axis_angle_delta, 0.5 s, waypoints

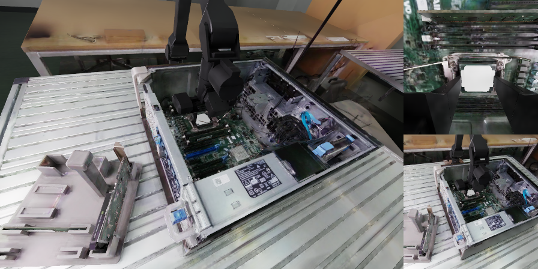R 294 159 45, 0 1 -100, 53 -85 -1, 46. Camera 678 157 398, -66 2 -75, -13 98 14

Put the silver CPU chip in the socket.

position: 0.0 0.0 -0.3; rotation: 0.43 -0.90 -0.01 0.2; gripper: 4.3
